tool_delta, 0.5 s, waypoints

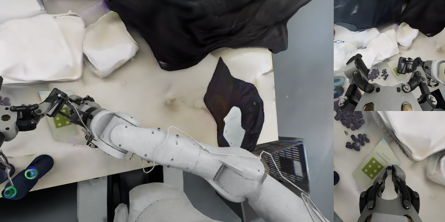R -83 676 17, -55 77 33, 52 0 85, 12. L -150 455 49, 22 59 78, 96 3 -29, 120. Camera 717, 33 94 -1, 94 -33 0

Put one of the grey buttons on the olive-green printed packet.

R501490515500500500488
